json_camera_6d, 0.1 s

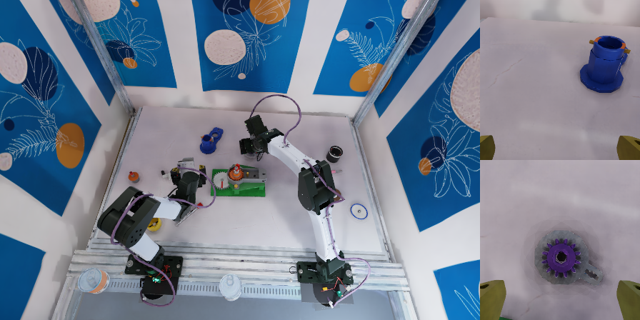R 58 -59 1108, -15 4 99, 98 -14 15, 75. L -212 36 1044, -13 -60 79, 99 -9 9, 81. Camera 991, 3 -55 -84
{"right": {"position": [0.058, -0.059, 1.108], "rotation": [-0.141, -0.990, 0.015, 0.979, -0.137, 0.150], "gripper": 0.075}, "left": {"position": [-0.212, 0.036, 1.044], "rotation": [-0.011, -0.797, -0.604, 0.992, -0.086, 0.095], "gripper": 0.081}}

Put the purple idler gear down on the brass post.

{"right": {"position": [0.054, -0.050, 1.145], "rotation": [-0.149, -0.987, 0.052, 0.980, -0.140, 0.140], "gripper": 0.074}, "left": {"position": [-0.212, 0.036, 1.044], "rotation": [-0.011, -0.796, -0.605, 0.992, -0.086, 0.094], "gripper": 0.081}}
